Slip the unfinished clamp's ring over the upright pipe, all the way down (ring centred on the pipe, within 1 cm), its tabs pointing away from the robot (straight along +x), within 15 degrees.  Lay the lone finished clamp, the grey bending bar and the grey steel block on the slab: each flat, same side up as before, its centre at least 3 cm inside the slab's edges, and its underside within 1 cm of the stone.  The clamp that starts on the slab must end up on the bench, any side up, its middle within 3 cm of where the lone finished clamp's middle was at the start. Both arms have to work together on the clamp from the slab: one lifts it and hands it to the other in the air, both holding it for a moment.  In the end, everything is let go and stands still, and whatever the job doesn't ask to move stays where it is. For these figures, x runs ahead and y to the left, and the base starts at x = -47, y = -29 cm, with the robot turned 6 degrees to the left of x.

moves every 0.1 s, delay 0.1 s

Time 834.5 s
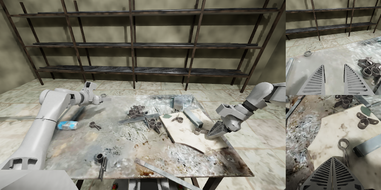C530 R595635363456589506516501599000e630539275 L433608429527553580595500468061e409577279 E500530

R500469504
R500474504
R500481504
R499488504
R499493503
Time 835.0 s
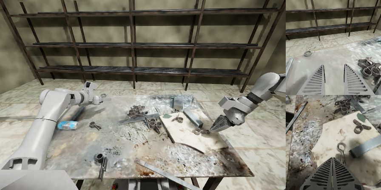C530 R595625363456590506516501599000e631536274 L433608429527553580595500468061e409577279 E500530

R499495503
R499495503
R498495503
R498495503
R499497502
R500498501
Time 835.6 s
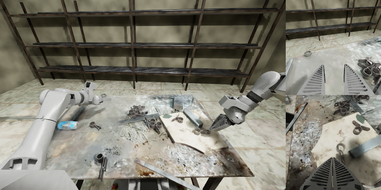C530 R595624364456589507516501599000e631536274 L433608429527553580595500468061e409577279 E500530

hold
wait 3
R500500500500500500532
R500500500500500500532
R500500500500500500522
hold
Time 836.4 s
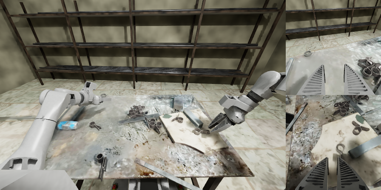C530 R595624364456589507516500599029e631536274 L433608429527553580595500468061e409577279 E500530

hold
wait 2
R501502504500499500500
R501504508500498500500
R502511515500496500500
R502517519500496500500
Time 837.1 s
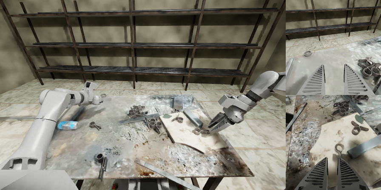C530 R595625367455589506515501599030e630537277 L433608429527553580595500468061e409577279 E500530

R500523516500496500500
R499527509500496499500
R498525502
R497522498
R499517496
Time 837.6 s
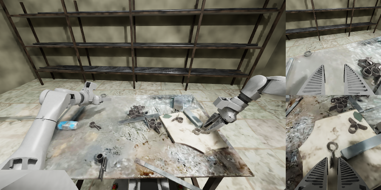C530 R595633374455589506511499599030e625542286 L433608429527553580595500468061e409577279 E500530

R500514495e499498502
R501510496e500495502
R500499504
R500498503501500500469
R500501499500500500469
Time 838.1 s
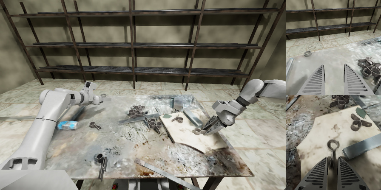C530 R595637373455589505510500599022e624542287 L433608429527553580595500468061e409577279 E500530

R500502498500500500487
R500502498500500500489
R500502498499500500489
R500501499499500500489
R500499499
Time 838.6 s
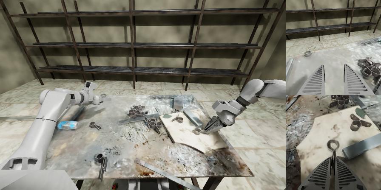C530 R595637373455589505511500599011e625541287 L433608429527553580595500468061e409577279 E500530

R500496498
R500487498
R500479499
R501473501
R501470503
